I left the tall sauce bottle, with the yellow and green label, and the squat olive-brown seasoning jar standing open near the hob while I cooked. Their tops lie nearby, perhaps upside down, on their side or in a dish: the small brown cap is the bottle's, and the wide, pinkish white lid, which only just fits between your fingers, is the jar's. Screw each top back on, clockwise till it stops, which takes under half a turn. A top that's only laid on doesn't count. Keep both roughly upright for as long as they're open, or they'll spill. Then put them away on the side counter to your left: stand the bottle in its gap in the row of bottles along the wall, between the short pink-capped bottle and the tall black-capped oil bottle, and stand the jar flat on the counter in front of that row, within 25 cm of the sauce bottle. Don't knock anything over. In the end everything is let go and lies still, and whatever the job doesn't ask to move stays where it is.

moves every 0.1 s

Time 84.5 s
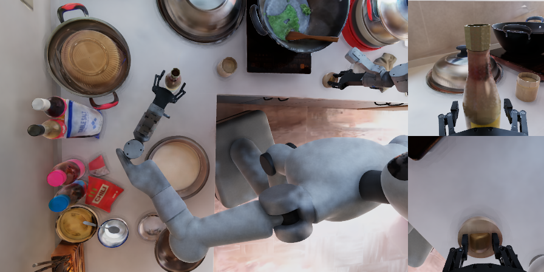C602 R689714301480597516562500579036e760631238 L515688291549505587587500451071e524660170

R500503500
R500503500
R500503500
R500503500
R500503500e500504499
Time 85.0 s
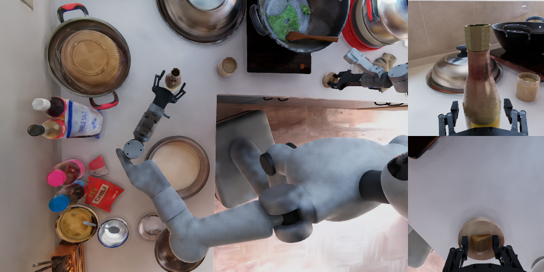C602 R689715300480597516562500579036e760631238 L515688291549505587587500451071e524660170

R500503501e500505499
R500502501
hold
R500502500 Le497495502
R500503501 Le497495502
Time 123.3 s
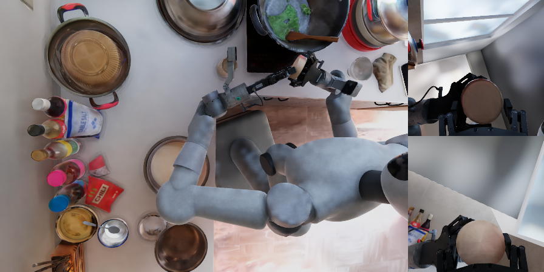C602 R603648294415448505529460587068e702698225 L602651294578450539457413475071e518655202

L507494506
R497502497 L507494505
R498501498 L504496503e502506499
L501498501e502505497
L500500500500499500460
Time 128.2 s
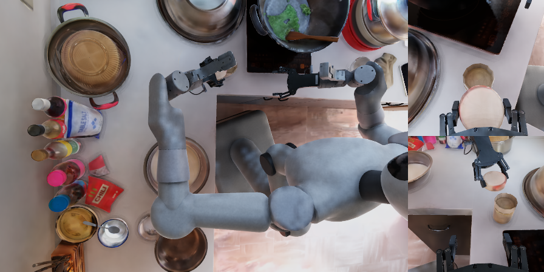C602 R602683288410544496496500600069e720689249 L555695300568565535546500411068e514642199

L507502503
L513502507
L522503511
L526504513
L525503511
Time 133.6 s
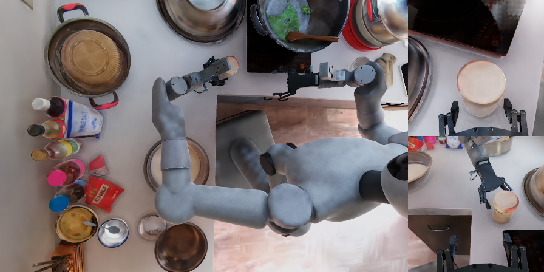C602 R602683288410544496496500600069e720689249 L564711305577551539545501411070e517652204

L509517504502500495500
L513511506
L512504506
L507503503
L503501502
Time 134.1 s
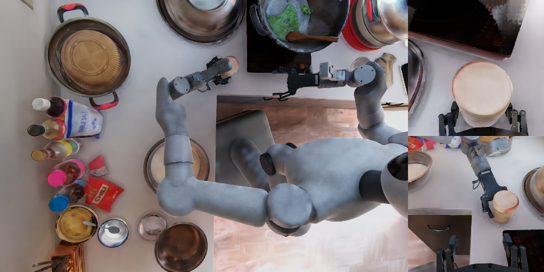C602 R602683288410544496496500600069e720689249 L568715307578548540545500411070e519656207

hold
L500500500500500499460
L500500500500500499460
L500500500500500500460
L500500500500500500460
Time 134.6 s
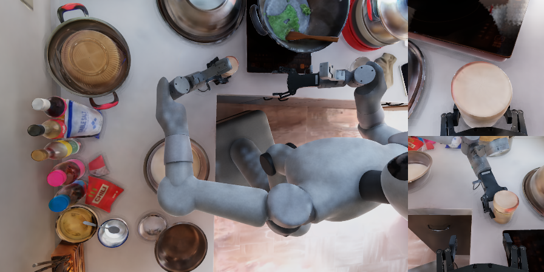C602 R602683288410544496496500600069e720689249 L568715307579548540545500411064e519656207

L500500500500500500460
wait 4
L500498500
L500496500
R496502500501499498500 L502493496500503500490
R493504501501498497500 L503490493501506500490
R484510503501497495500 L509491483501514500490
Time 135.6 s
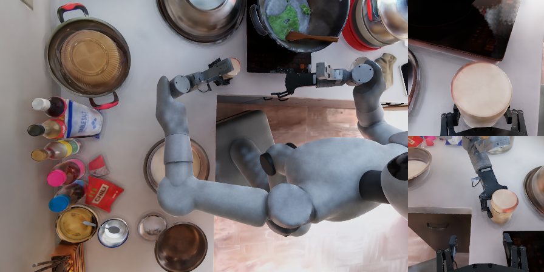C602 R600685289412547495494500600069e718689253 L570713303582548533538500407064e519655208

R476516504501496492500 L514493473501521500490
R472517504501494492500 L516498472501523500490
R472517504501494492500 L515502473500524500490
R481515504501496494500 L511505482500517500490
R488511502501498496500 L507506492501509500490
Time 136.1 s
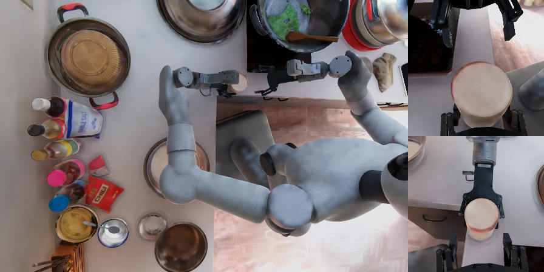C602 R588693291420558489487500599069e708687265 L577714290588547502502500400064e521656215

R495508500 L502506496500504500490
R498504499 L500504499
hold
hold
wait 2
R496503499
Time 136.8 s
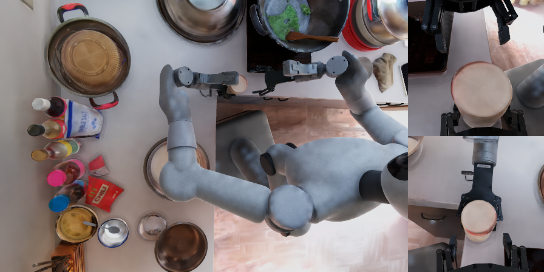C602 R587695291420559489486500599069e706687266 L577715289588547500500500400064e521654217

R491505499
R484509498
R478512498
R478512496
R479510496
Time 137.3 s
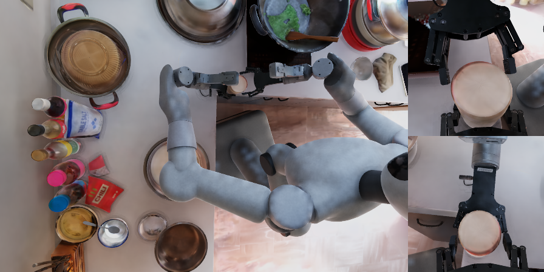C602 R579700290420559489487500599069e700689265 L577715290588547500500500400064e521654217

R485506497
R489504498
R495502500
hold
R500499501500500501460
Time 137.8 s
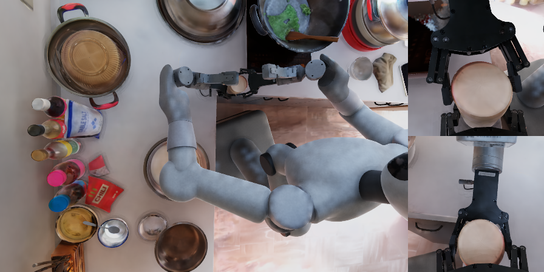C602 R575702289420559489486500599068e696689265 L577715290588547500500500400064e521654217

R500499501500500501460
R500500500499500500460
R500500500499500500460
R500500500500500500460
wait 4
R500500500500502500490 L500500500500496500490
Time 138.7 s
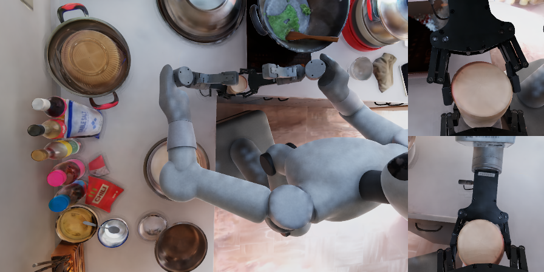C602 R575702290420559490487500599067e696690265 L577715290588547501501500400064e521654216

R500501500500504500490 L501502500500492500490
R500501499499507500490 L500502499500488500490
R500501499499510500490 L500502498500485500490
R500501497499511500490 L500502497500484500490
R500502497499511500490 L501502496499484500490
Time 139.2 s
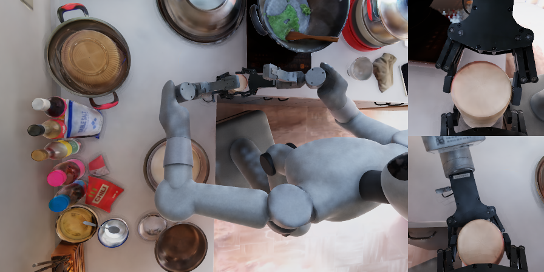C602 R575702291419559503503499600067e695693257 L577715291585547524526501403064e517652204

R500502497499511500490 L501502496499484500490
R500501497499511501490 L500502496499484500490
R499501497499512501490 L500502496499484500490
R500503497499513500490 L500501496499484500490
R500503496499512500490 L500501495499484500490
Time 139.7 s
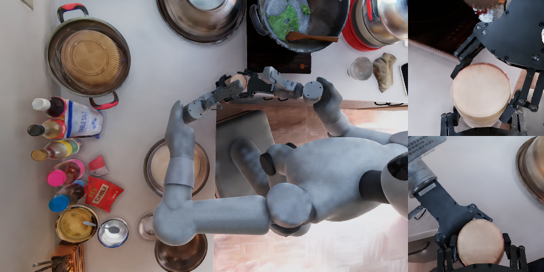C602 R575703291422559521526499597067e690698243 L577715291574547548554501416064e515647191

R500504496499511500490 L501502496499484499490
R500505497499512500490 L501503497499484499490
R500504497499512500490 L501503496499485500490
R500505496498511500490e491501475 L501504495499485500490
R500506496498511500490e492499477 L501504496499484500490
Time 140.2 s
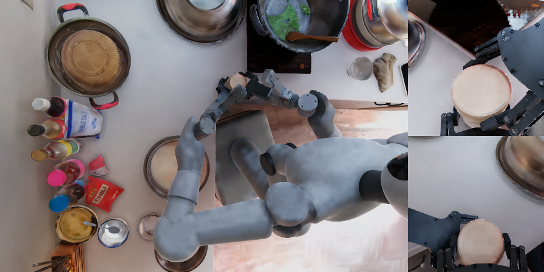C602 R575704292428558538546499589067e684699229 L577715291556546569577501436064e515644183

R501506496499508499490 L502504496499487500490
R501505495498505499490 L502503495498491500490
R501505496 L502503495498496500490
R500506496 L502503496
R501505497 L501504497
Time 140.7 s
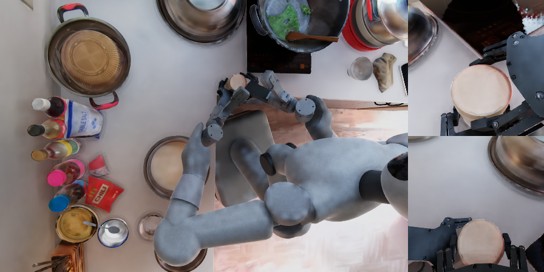C602 R575704291430558543552500585067e682699224 L577715291548547574584501446064e515643181

R501505497 L501504497
R500500500500500500490 L500500500500500500490
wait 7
R500498500 L500500500500500500514
R500496500 L500500500500500500508
R500496500500498500490 L500500500500504500507
R500497500500496500490 L500499501500509500500
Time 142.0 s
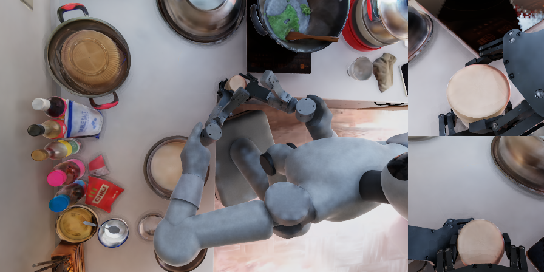C602 R574704290430559540550501587067e683699227 L577716290552548571581500441070e515644182

R501497503501491500490e517501532 L498498503501515500500
R501497503501486501490e524499545 L498497504502521500500
R502497506503481500490 L497496505502526500500
R502497506503478500490 L497496506501528500500
R502497508503479500490 L497496508502528501500
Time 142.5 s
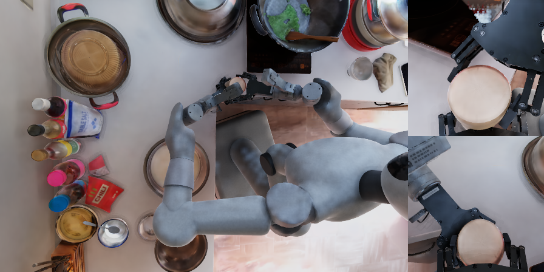C602 R574704289420558514519502598067e694696249 L578717289578547540546499411071e515649193

R502497508502481500490 L497496508502529500500
R502498507502483500490 L497496507502526500500e511521544
R501498506502485500490 L498497508502523500500e514517543
R501499505502490499490 L499497507501516499500
R501499505502493500490 L499498507501511500500
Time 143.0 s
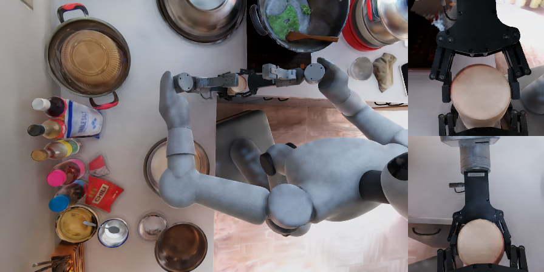C602 R574703289419558492492501600067e699689265 L577716289588546505506500400071e520656213

R500500502501496500490 L499498504501505501460
R500503503 L500498504501501500460
R500502502501502500490 L499498501501497500460e494489498
R500501501501504500490 L499499501501493500460e492486491
R500501500500507500490 L499499500500490500460
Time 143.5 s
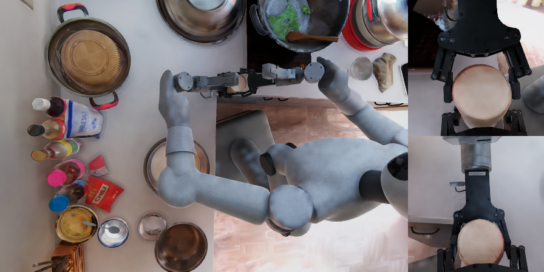C602 R574704290419558495494500600067e699689265 L577716291588547510510501401062e519653213

R500500500500509500490 L500498500500488500490
R500501499500509500490 L500498499500487500490
R500501499500509500490 L500498498500486500490
R500501499500510500490 L500499498500485500490
R500500499499510500490 L500499498500486499490
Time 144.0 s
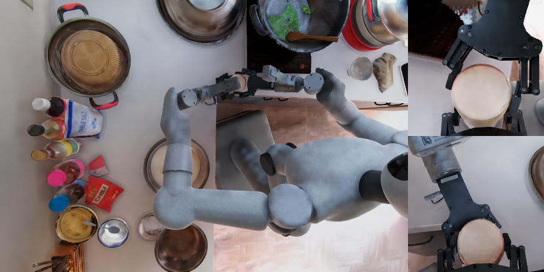C602 R574704291419558509511500599067e697694256 L577716291582547532536501407062e516650200

R500500499499510500490e495508481 L500498498500487499490
R501501500500510500490 L500498498500487500490
R501501499500510500490 L500499498500487500490
R501500500500511500490 L501498498500486499490
R501500500500511500490 L501498499500486499490
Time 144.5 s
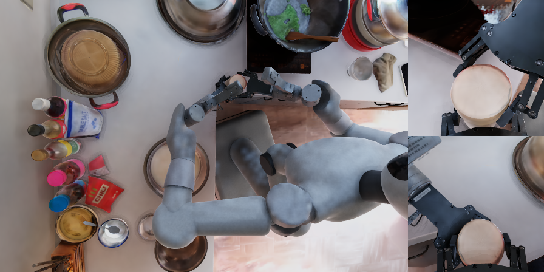C602 R574704291422558524530500595067e693697245 L577716291571547552559501419062e514646190

R500501500500510500490 L500498498500486500490
R500501500500510500490 L500498499501486500490
R501500500499510500490 L501498498501486499490
R502500500499510500490e493502483 L502499498500486499490
R501501500500510500490e493501484 L501499498500487500490
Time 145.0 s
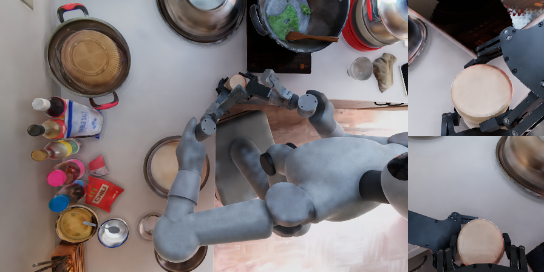C602 R574704291428558538546500589067e687699234 L576716291555547569578501437062e515643184

R501500501501507500490 L501498499500490500490
R501500501500505500490 L501498499500492499490
L501499499500495499490
L501499499
hold
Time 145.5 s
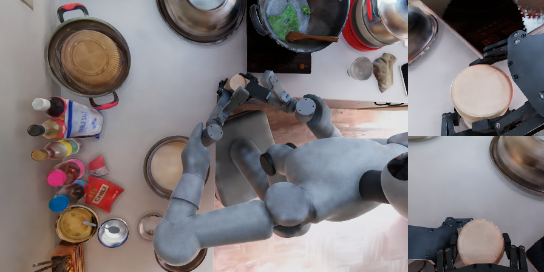C602 R574704291430558542551500586067e685699230 L576716291548547574584501446062e515643182

hold
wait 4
L501499501500499500490
L501499501500498500490
L501499500500495500490
R501500501500502500490 L501499500500493500490
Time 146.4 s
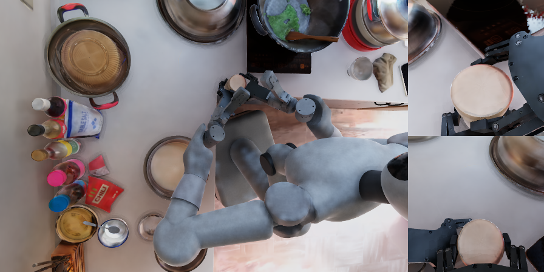C602 R574704291430558542552500586067e685699230 L576716291543547577587501450062e515643182

L501499500500493500490
R501501501500502500490e503500506 L501499500500494500490
R500500502501503500490e504500508 L501499500500493500490
R500500500500500500490 L500500500500500500490
R500500500500500500490 L500500500500500500490
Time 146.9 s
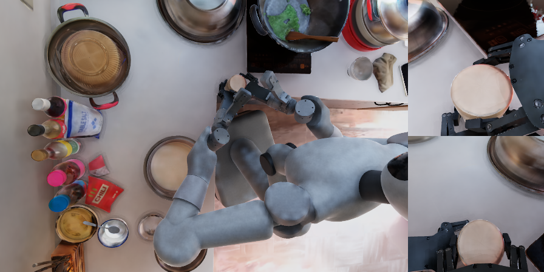C602 R574704291431558543553501585067e686699231 L576716291538547579590501456062e515643181

hold
hold
hold
hold
hold
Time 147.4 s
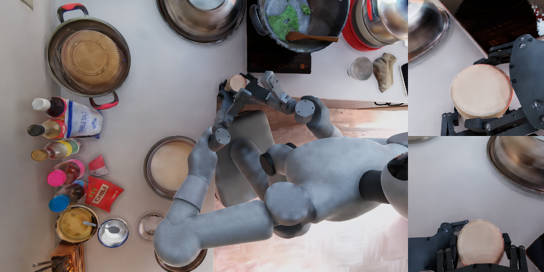C602 R574704291431558544554501584067e686699231 L576716291537547580590501457062e515643181

hold
hold
L500500500500499500490
L500500500500497500490
L500500500500500500490
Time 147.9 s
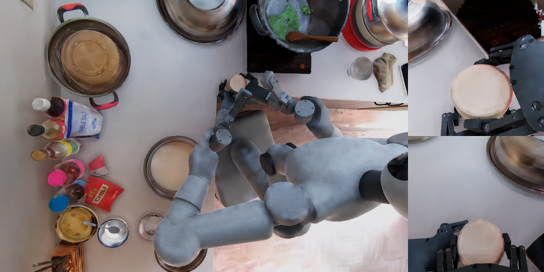C602 R574704291431558544554501584067e686699231 L576716291536547581591501459062e515644181

L500500500500500500490
hold
hold
hold
hold
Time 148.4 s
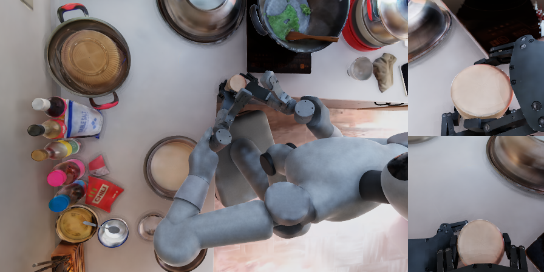C602 R574704291431558544554501584067e686699231 L576716291535547581591501459062e515644181

R500500500500500500514
hold
hold
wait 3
R500498499
R500496499
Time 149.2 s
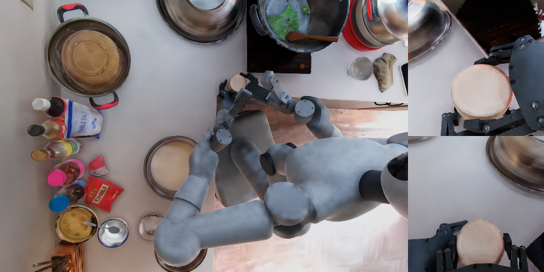C602 R575704291431558544554500584069e686699232 L577716291535547581591501459062e515644181

R500491499
R500486500
R503482499e501500511
R506480498501500502500e506500512
R511480497503499502500 L500496500
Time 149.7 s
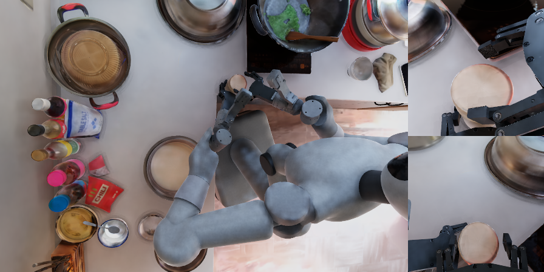C602 R577696291431557545554500584069e686699234 L577716291535547581591501459062e515643181

R515481495502498503500 L500493500
R516485495502498503500 L495486499
R515488496502499503500 L490482497500499500490
R510491496 L475482492499497500490
R506494497e511498508 L463483486499496499490
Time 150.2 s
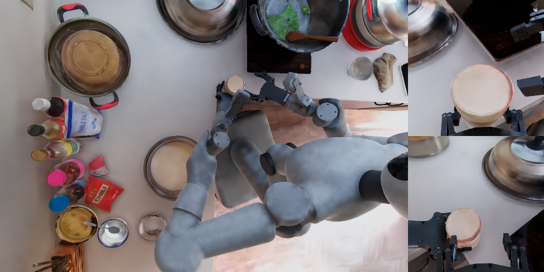C602 R583690289428552545553500585069e693699235 L570709288534548581592499461062e515636175

R503497498e509498511 L450487482499495500490
R501498500 L445492480498495500490
L437494478498493500490
L435494477498493500490
Re506498508 L437495477497493500490
